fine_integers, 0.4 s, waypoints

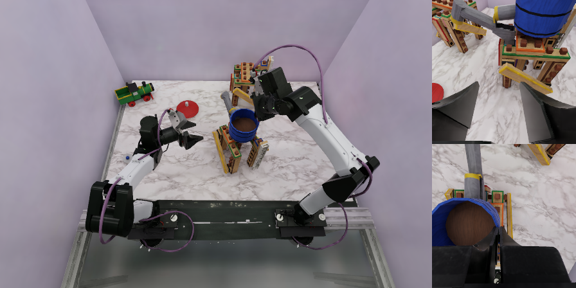R 323 -105 296, 60 23 -76, 38 -92 2, 4. L 305 123 208, 44 -89 -8, -90 -44 0, 66. Camera -161 69 939, 48 -3 -87, -1 -100 2
32250,-10453,29615,-27903,-5657,-10296,369,30525,12284,20812,16059,-10013,14874,6586

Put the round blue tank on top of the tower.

31970,-10597,29438,-27865,-5662,-10411,0,30525,12285,20811,16067,-10008,14884,6514
